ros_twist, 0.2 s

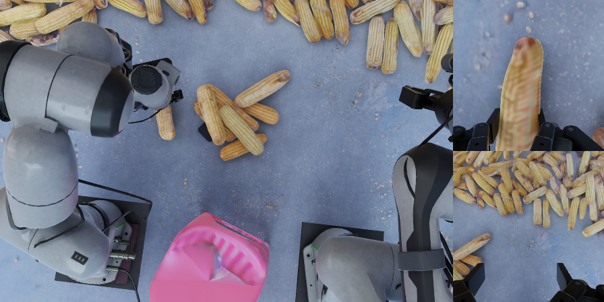R 350 -384 511, 49 2 -87, -1 -100 -2, 88. L 390 222 31, 11 5 -99, 34 -94 -1, 47. Camera 71 -16 1304, 15 2 -99, 11 -99 0

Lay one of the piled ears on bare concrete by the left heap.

right_twist: {linear: {x: 0.000, y: 0.000, z: 0.000}, angular: {x: 0.00, y: 0.00, z: 0.00}}
right_gripper: {position: 0.088}
left_twist: {linear: {x: 0.000, y: 0.002, z: -0.001}, angular: {x: 0.00, y: -0.02, z: -0.01}}
left_gripper: {position: 0.008}
